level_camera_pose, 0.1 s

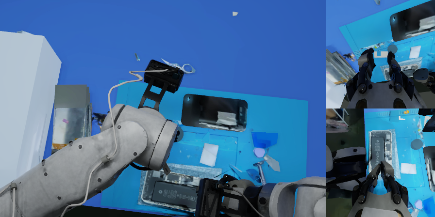R 79 854 37, -74 66 14, 18 0 98, 0. L -11 830 178, 11 95 28, 93 0 -36, 35. Camera 885, 0 97 25, 100 0 0
R520714259426566514518500598000 L497708295511595528593500464035

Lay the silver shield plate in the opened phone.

L500709278514596526588500452028
